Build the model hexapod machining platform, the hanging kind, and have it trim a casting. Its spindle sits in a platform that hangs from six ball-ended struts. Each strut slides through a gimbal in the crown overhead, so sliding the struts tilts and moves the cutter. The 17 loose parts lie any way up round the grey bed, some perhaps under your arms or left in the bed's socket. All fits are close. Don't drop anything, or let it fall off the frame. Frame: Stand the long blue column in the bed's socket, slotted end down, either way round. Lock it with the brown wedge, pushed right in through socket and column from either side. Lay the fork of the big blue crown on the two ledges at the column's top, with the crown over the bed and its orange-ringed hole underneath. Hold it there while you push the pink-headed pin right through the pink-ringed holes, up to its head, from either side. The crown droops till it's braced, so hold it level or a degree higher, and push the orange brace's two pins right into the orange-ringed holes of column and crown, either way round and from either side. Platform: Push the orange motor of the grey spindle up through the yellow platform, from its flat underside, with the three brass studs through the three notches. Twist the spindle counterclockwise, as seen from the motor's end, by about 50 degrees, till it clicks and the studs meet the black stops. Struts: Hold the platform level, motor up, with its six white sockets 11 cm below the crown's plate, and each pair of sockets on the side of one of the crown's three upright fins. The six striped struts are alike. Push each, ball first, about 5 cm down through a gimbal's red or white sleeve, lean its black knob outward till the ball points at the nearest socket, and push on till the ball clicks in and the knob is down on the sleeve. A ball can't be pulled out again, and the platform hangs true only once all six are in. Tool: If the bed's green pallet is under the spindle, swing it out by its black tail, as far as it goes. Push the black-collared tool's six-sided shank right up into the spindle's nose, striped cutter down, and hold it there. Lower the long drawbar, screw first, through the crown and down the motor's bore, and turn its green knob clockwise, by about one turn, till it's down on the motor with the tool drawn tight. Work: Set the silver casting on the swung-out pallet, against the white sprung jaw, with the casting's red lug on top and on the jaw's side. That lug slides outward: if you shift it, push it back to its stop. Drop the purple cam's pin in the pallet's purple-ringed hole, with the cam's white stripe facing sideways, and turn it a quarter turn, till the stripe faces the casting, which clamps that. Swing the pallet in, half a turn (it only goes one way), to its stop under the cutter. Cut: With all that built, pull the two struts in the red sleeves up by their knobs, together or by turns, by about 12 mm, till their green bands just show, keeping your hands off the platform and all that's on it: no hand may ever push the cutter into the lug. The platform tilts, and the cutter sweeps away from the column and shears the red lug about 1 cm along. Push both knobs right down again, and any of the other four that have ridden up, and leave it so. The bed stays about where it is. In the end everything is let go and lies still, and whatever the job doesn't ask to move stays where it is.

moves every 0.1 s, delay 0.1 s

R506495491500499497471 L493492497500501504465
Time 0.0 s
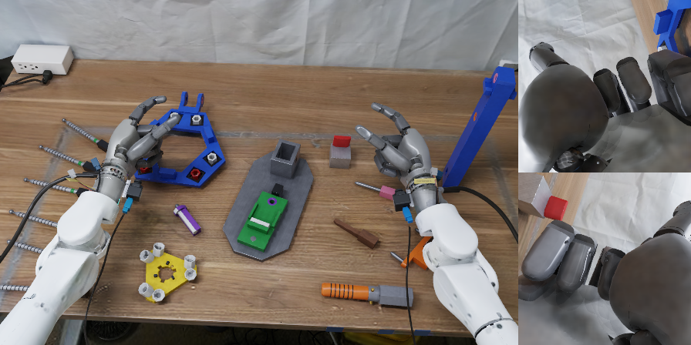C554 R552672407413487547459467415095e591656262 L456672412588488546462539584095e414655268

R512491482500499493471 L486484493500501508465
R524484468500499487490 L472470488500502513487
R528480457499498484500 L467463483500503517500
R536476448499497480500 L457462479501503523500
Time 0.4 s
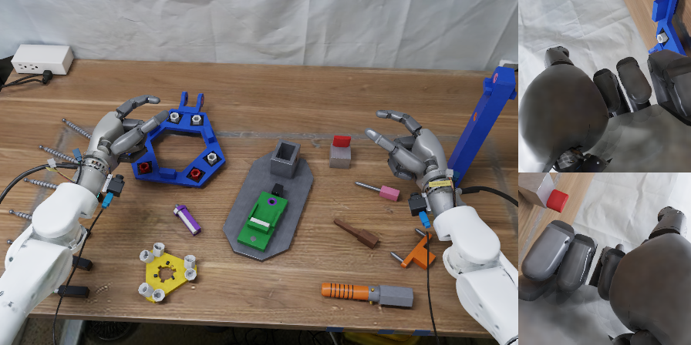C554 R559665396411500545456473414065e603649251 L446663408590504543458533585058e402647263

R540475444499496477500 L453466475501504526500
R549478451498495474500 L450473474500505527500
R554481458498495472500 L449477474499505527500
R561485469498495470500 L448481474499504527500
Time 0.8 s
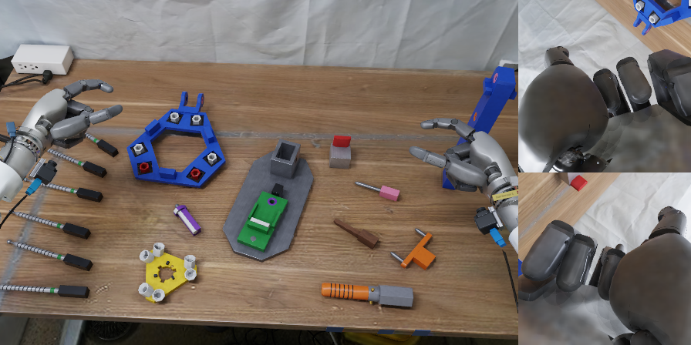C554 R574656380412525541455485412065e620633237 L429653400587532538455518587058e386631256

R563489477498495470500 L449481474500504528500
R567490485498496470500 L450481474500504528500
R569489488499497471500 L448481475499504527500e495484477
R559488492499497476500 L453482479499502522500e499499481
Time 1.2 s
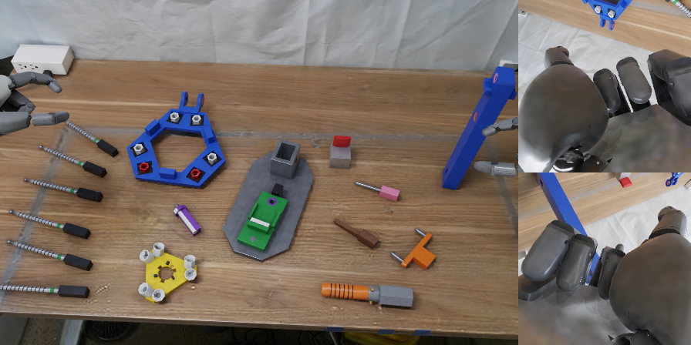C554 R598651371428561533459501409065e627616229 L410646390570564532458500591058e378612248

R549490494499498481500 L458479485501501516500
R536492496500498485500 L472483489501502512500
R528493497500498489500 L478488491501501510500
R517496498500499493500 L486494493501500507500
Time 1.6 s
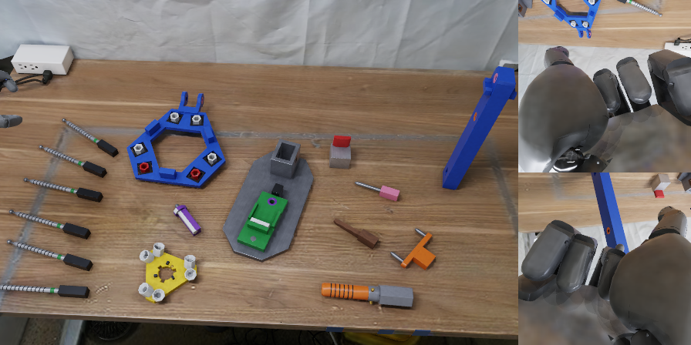C554 R617647368446578530464510407065e628611228 L395640383553579531462490592058e377611243

R511497499500500495500e499504500 L491495496500500504500
R505499499e499506500 L497498498e502507500
R503497500 L498498499e502509501
L500498501
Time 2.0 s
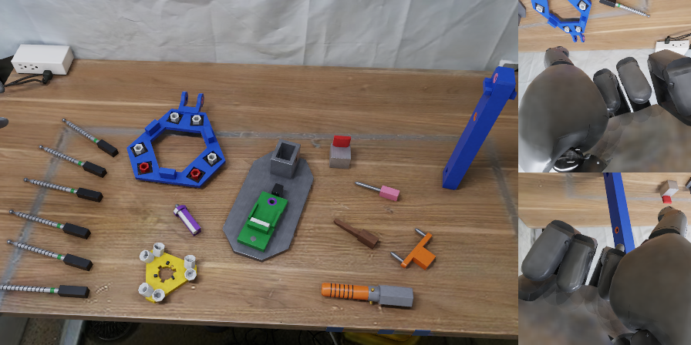C554 R620647367449581530464512407065e628612228 L392640382550581530462489592058e377612242

L501498501
hold
hold
R505506507 L511506501499503501531
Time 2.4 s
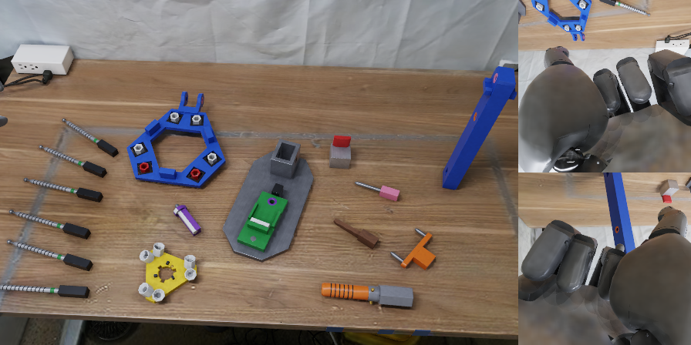C554 R620646367449581530464512407065e628612229 L392639382550581531462488592058e378613243

R510512513499501501500 L520513502498506503531
R512519523498501501500 L535522503497510505515
R511522530497500501500 L544528504496513506500
R506521532497499500500e500498541 L551534503495515507500e500495526
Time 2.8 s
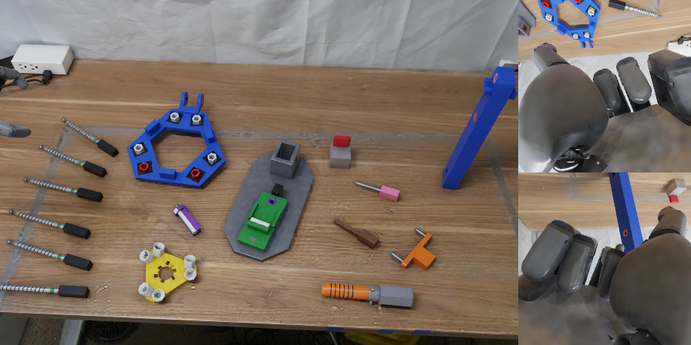C554 R623652373448580529463509407065e629610236 L402644383549584524472489595088e377610247

R502517531497499499500e498505538 L552536504494515507500e501495531
R495507530498498499500 L551532505495514506500
R493500529499497499500 L547526505496514506500
R492497528499497499500e492519531 L544527504495513506500e509526530
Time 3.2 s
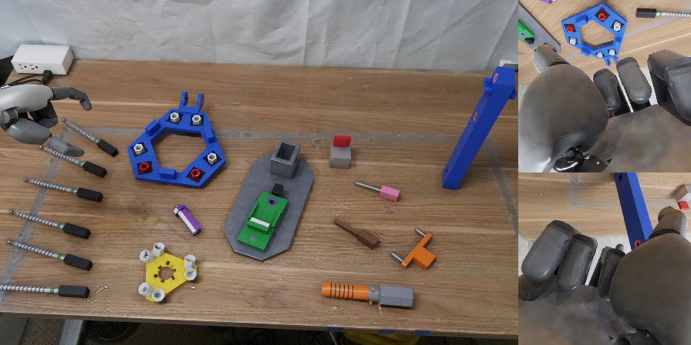C554 R624660383448582523465504406065e628611250 L422657384543590509493494600088e378608258

R491497528499497499500e490524530 L546527504495514506500e514542531
R485492534500496499500 L558524509496515505500
R482490537499495498500 L562526511496517506500
R480491536498495498500 L566530509495518506500
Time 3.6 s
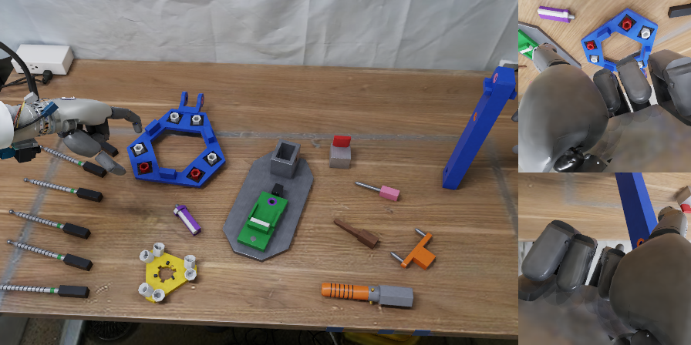C554 R619663395450585515472501404065e625617264 L443673385532594492516503599088e386621274

R480493533499495497500 L565532508495518507500
R484501522500497498500 L564532509495518507500
R488509512 L563533508494518507500
R494512504 L562534508494517508500
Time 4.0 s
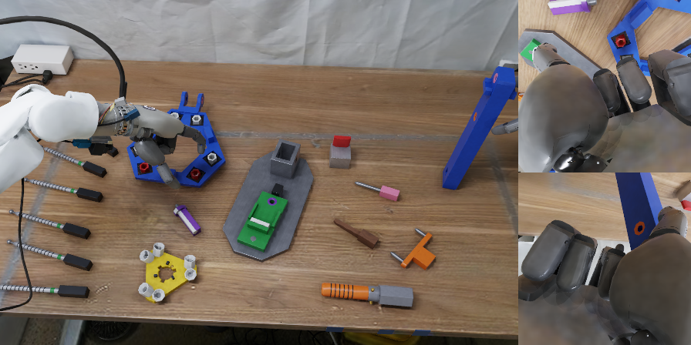C554 R614663403452587512476500403065e621619275 L466685387520596480537512592088e399629291

R496511501 L561535508494517508500
R498505501 L551531506495515507500
R499504500 L539528504496512506500
R500502500 L521524501497506504500
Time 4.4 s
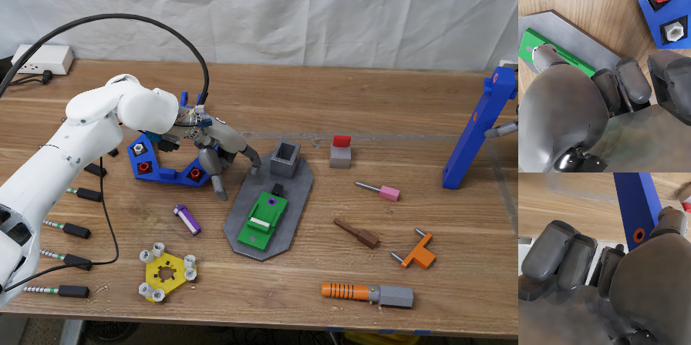C554 R612666404451587512476500403065e620620276 L490700389503595470556523579088e421628309

L509522497498503502500
L499517496
L499512496
L500506498
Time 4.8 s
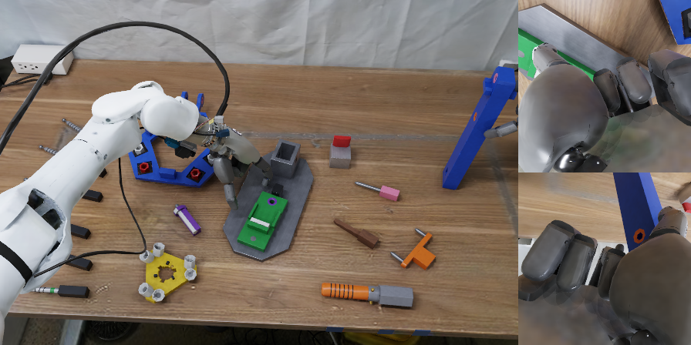C554 R612666404451587512476500403065e620620276 L492706388500595469558525577088e428627313

L499505497
L500503498
L500502499
hold
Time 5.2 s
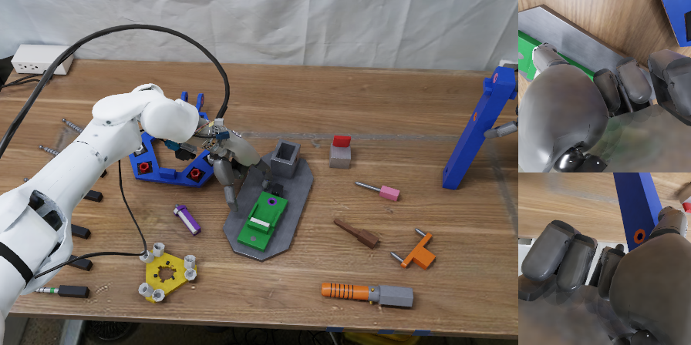C554 R612666404451587512476500403065e620620276 L492707387500595469558526577088e429627313

hold
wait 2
L503500498
L505500497
L507500496
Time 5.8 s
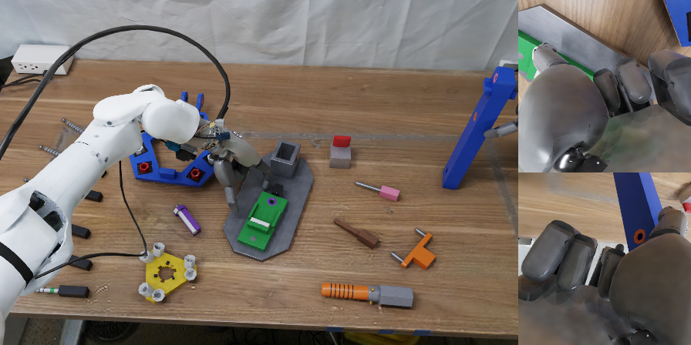C554 R612666404451587512476500403065e620620276 L493707387500595469558526577088e429627313

L506500497
L506499497
L506499497
L507499497
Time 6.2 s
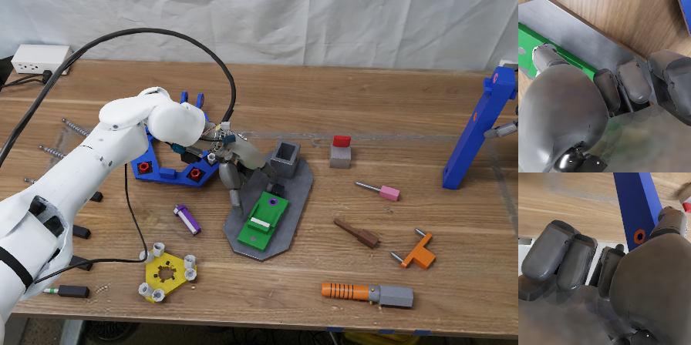C554 R612666404451587512476500403065e620620276 L495707386500595469558526577088e428628312

L507499497
L507499497
L508499497
L508499497
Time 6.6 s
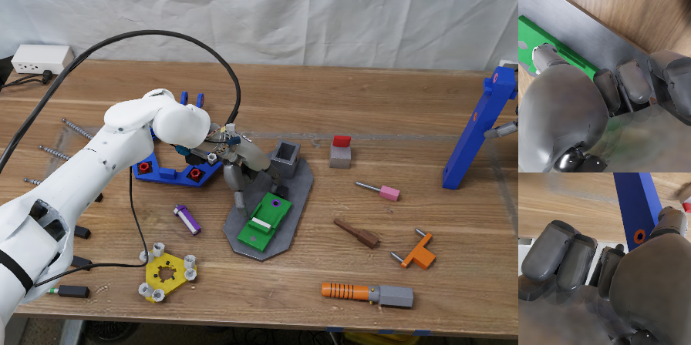C554 R612666404451587512476500403065e620620276 L498707384500595468558526577088e428630311

L508499497
L508499497
L508499497
L508499497
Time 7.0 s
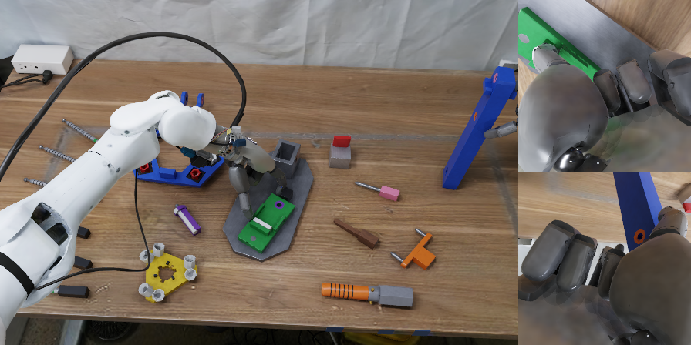C554 R612666404451587512476500403065e620620276 L501707383500595468558526577088e429631310

L508499497
L508499496
L508499496
L508499496
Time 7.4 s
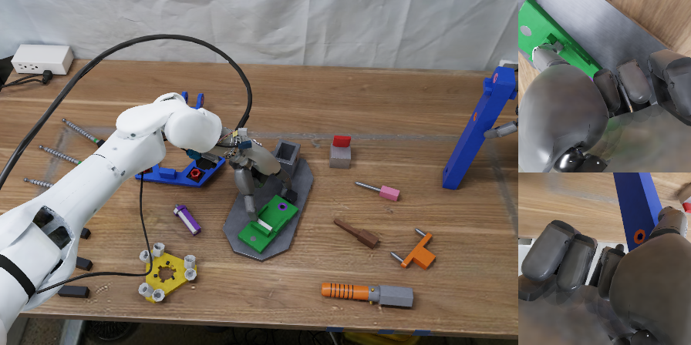C554 R612666404451587512476500403065e620620276 L503707382500595468558526577088e429632310

L507499496
L507499496
L507499496
L507499496
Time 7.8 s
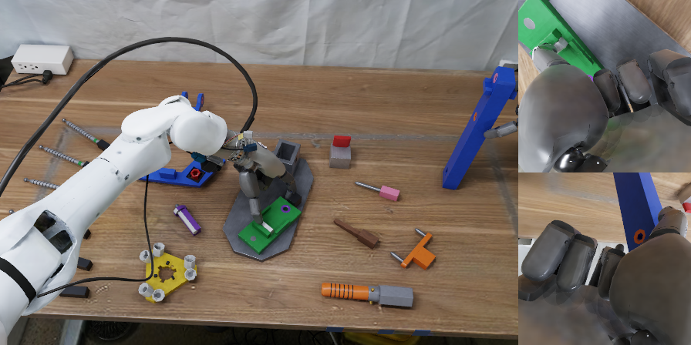C554 R612666404451587512476500403065e620620276 L505707381500595468558526577088e429633309

L508498495
L507498495
L507499495
L506499495
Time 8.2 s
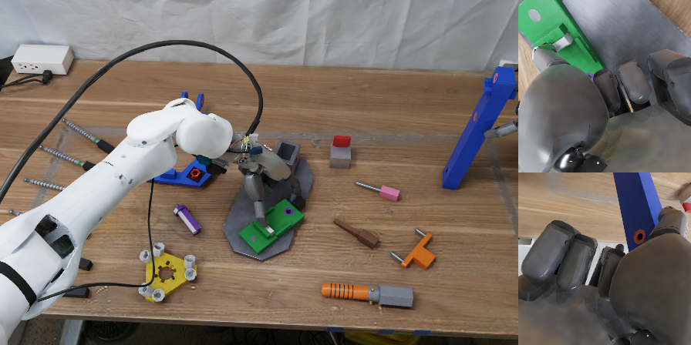C554 R612666404451587512476500403065e620620276 L508707379500595468558526577088e429634308

L506499495
L506499495
L505499495
L505499495
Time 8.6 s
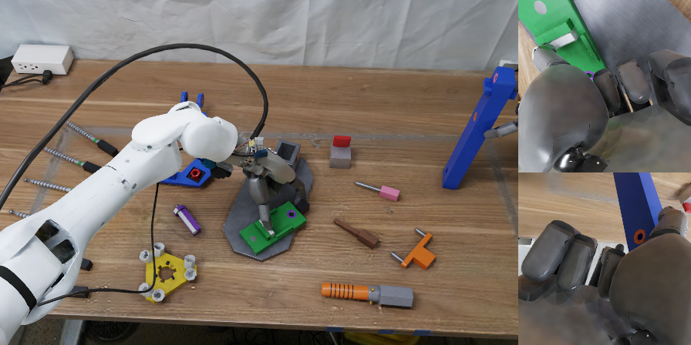C554 R612666404451587512476500403065e620620276 L510707376500595468558526577088e429635307

L505499495
L505499494
L505499494
L505499494
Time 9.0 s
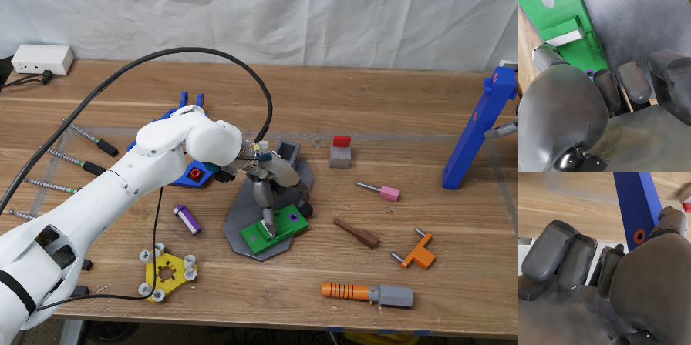C554 R612666404451587512476500403065e620620276 L512707374500595468558526577088e428636306

L505499494
L505499494
L504499494
L504499494
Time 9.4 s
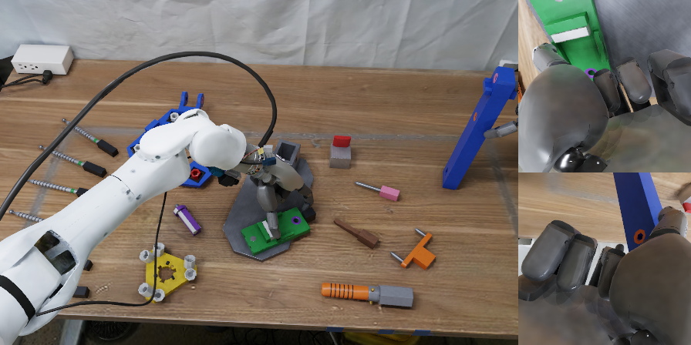C554 R612666404451587512476500403065e620620276 L514707372500595469558526577088e428638305

L504499494
L504499494
L504500494
L503500494
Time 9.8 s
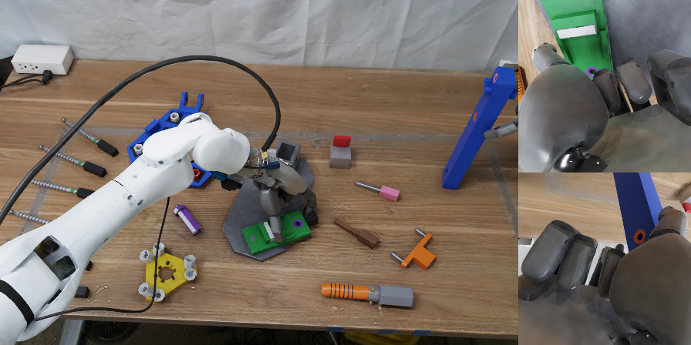C554 R612666404451587512476500403065e620620276 L515707370500595469558526577088e428639304

L502499495
L501499496
L501499497
hold
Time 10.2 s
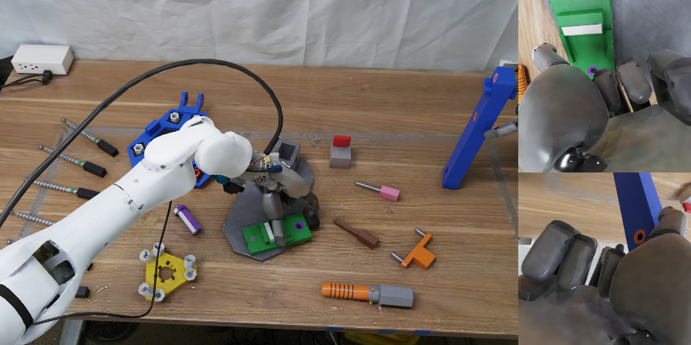C554 R612666404451587512476500403065e620620276 L516707368500595469558526577088e427640303

hold
hold
hold
L504500490
L508500480
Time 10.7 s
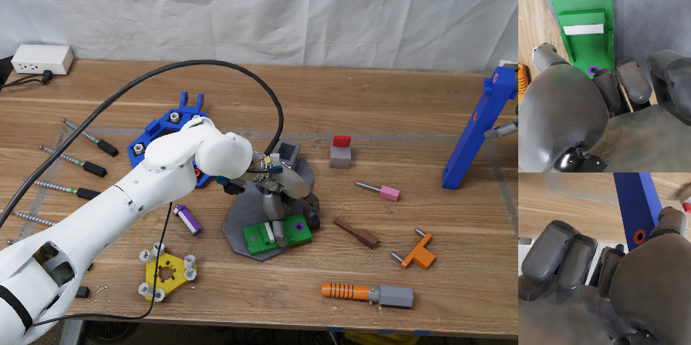C554 R612666404451587512476500403065e620620276 L516707368500595469558526577088e427640302

L510500470
L510500467
L507500465
L504500464
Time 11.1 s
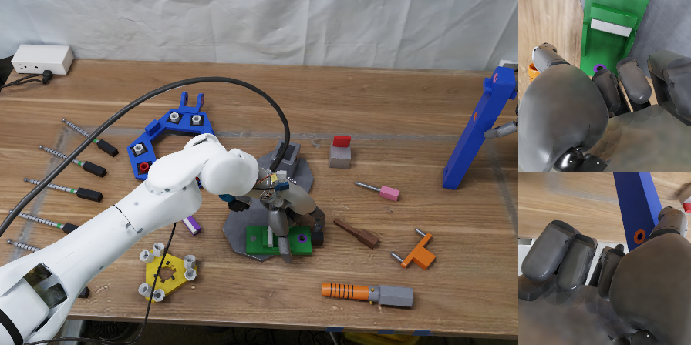C554 R612666404451587512476500403065e620620276 L519707357500595469557526578088e423644296

L500501465
L497501465
L493500466
L491500466
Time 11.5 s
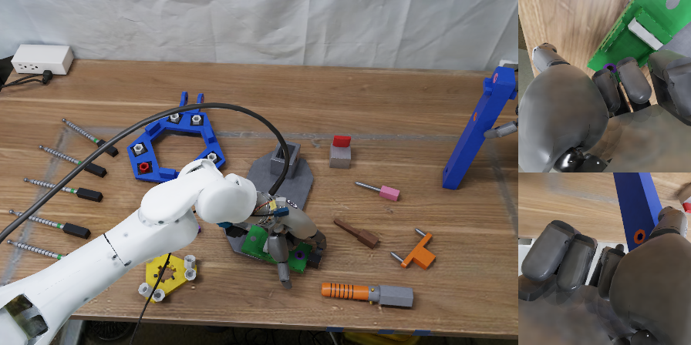C554 R612666404451587512476500403065e620620276 L518707345500595469558526578088e418647288

L487500468
L485500469
L481500472
L480500474
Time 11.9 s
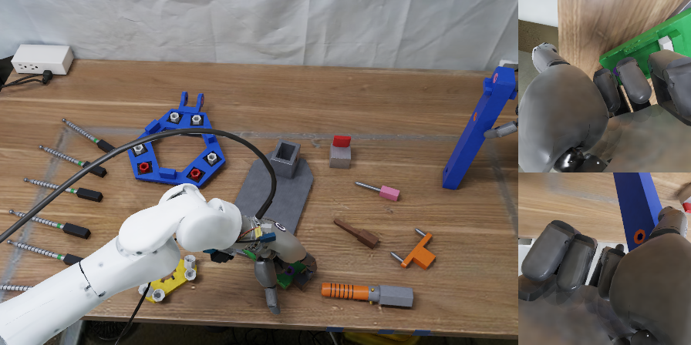C554 R612666404451587512476500403065e620620276 L512707333500595469558526577088e410648279

L477500477
L475500479
L472500482
L471500484
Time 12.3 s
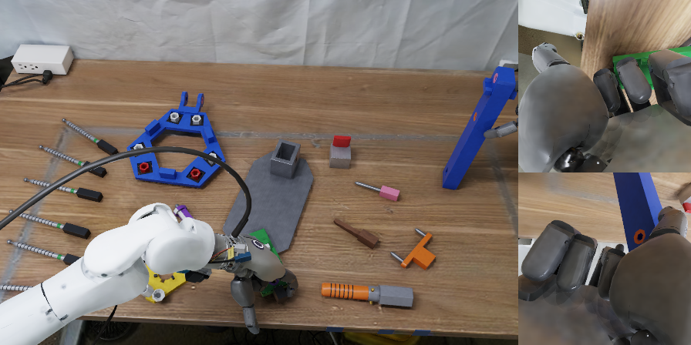C554 R612666404451587512476500403065e620620276 L502707325500595469558526577088e400644271

L469500488
L468501491
L471501496
L474501498
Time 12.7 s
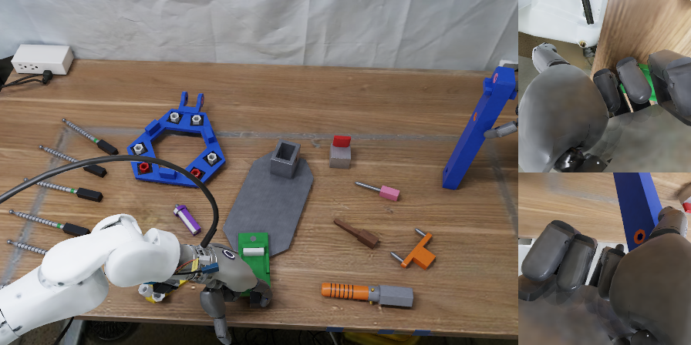C554 R612666404451587512476500403065e620620276 L491707321500595468558526577088e391636265

L482500500
L487500501
L494500501
L496501501
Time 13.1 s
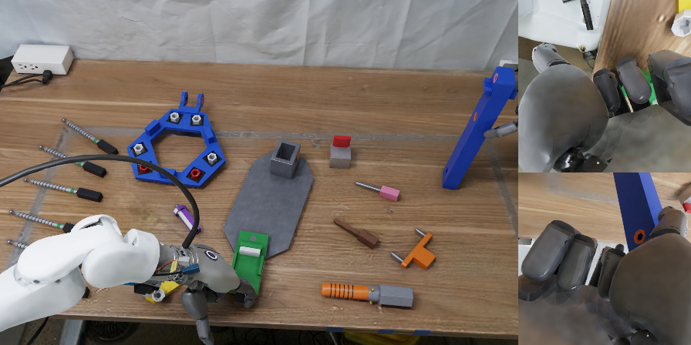C554 R612666404451587512476500403065e620620276 L485707320500595469558526577088e387631263

L498501501
hold
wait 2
L496500501
L494499501
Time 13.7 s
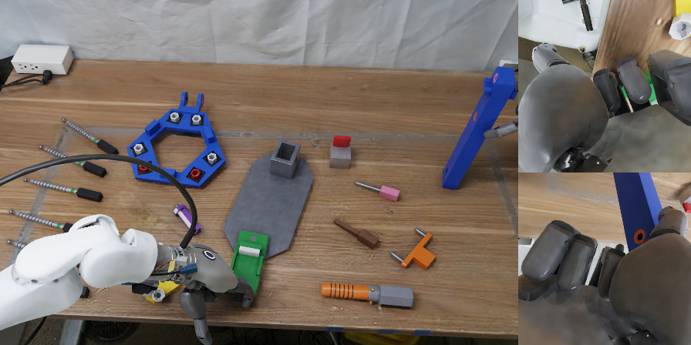C554 R612666404451587512476500403065e620620276 L484707320500595468558526577088e387631262

L494500501
L494500501
L493500502
L493500502
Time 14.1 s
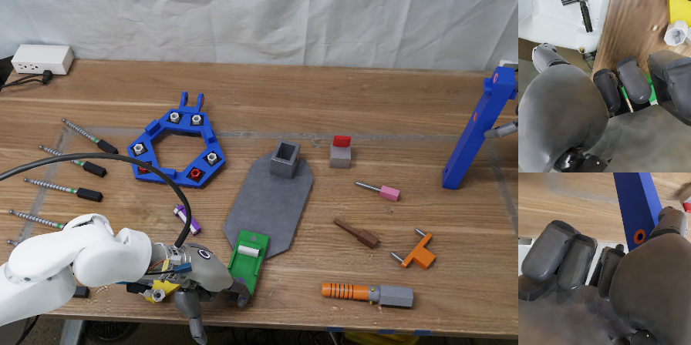C554 R612666404451587512476500403065e620620276 L482707321500595468558526577088e386629262

L493500502
L493500502
L494500501
L496500501
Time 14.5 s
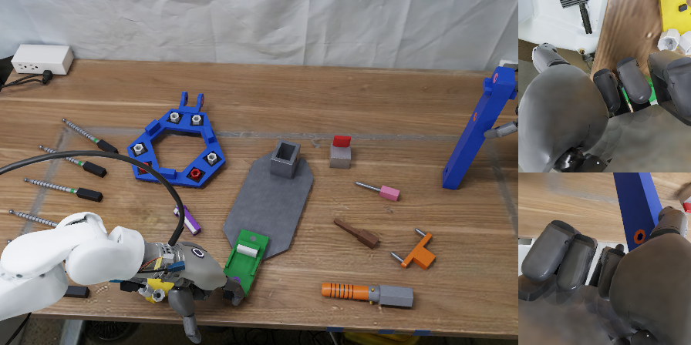C554 R612666404451587512476500403065e620620276 L479707321500595468558526577088e385628262

L497501501
L497501502
L497501501
L498501501
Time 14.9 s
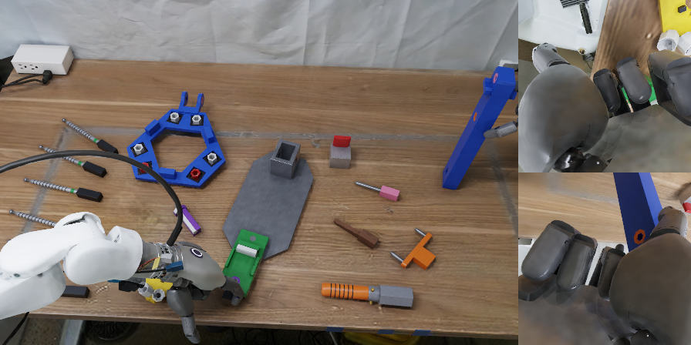C554 R612666404451587512476500403065e620620276 L479707321501595468558525577088e384627262

L498501501
L498501501
L498501501
L498501501
L498501501
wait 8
R497510500
R494521500
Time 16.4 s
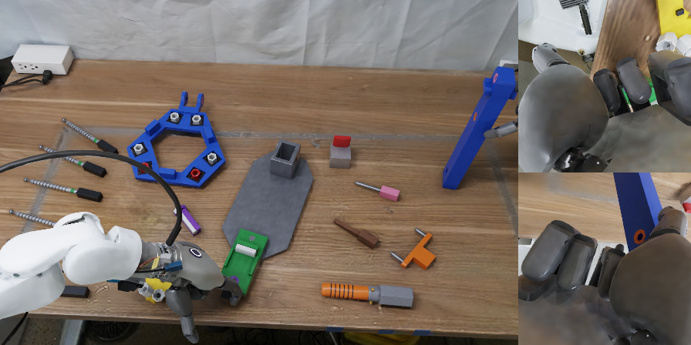C554 R612666404451587513476501403065e619621276 L478707321500595468558526577088e384627262

R492527499
R492526499
R494517500
R496511500
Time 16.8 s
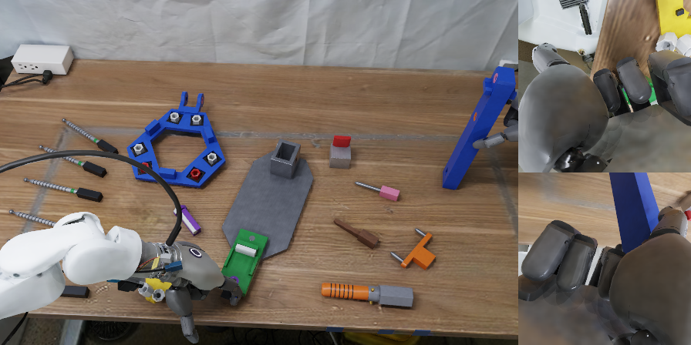C554 R610675404451587512476500403065e618623276 L478707321500595468558526577088e384627262

R498505501
R499503500
R500501501500500500460
R500499501500500500460
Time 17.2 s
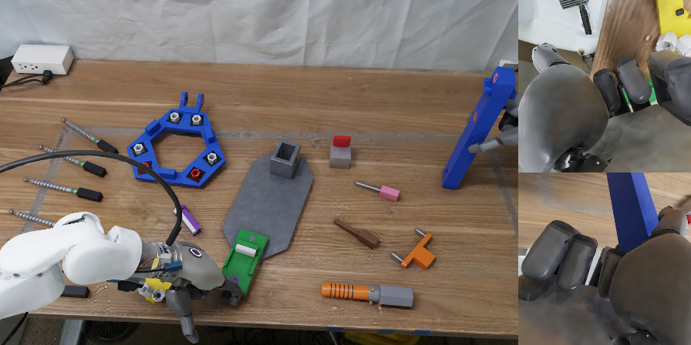C554 R609677404451587512476500403054e617624277 L478707321500595468558526577088e384627262

R500499501500500500461
R500499500500500500462
R500499500500500500462
hold
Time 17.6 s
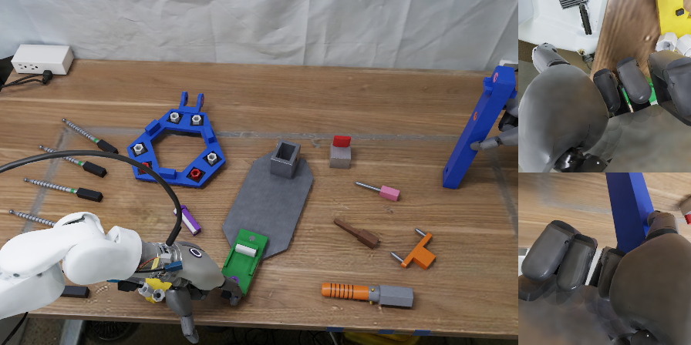C554 R609677404451586512476500403041e617624276 L478707321500595468558526577088e384627262

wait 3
R499488501 L511496499
R499476501 L521493498
R481467503 L511475506501498497500
R465463505502501500490 L497460512502495495500
R441472504502501500490 L469458528505489495500
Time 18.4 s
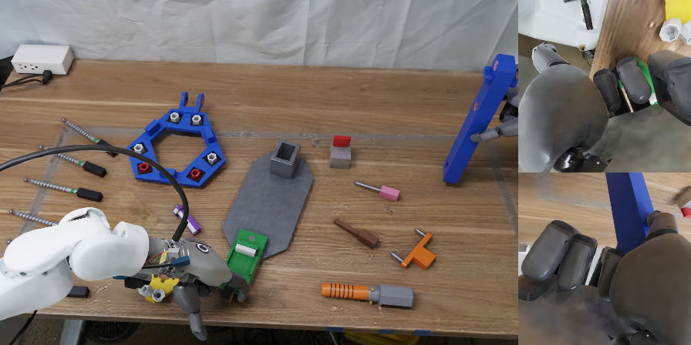C554 R603668405452587512474499403041e619623275 L480699324504595469554524580088e383622261

R430481503 L456461530506486493500
R425485503501500500490 L453471526506487495500e485436483
R423486504501500501490 L460478520504490497500e495472477
R422483505502501501490 L468480514502491495500
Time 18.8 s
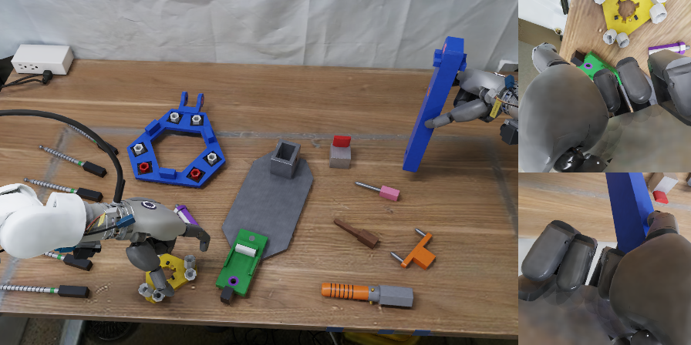C554 R576664407452587512471498404041e616627275 L464686336516596478541514590088e377607255

R421481506 L466478517503489494500
R421480506502500501490 L458473524504486493500e506540461
R421480506502501501490 L453468528505485492500e509538467
R421479506 L450462535507483491500
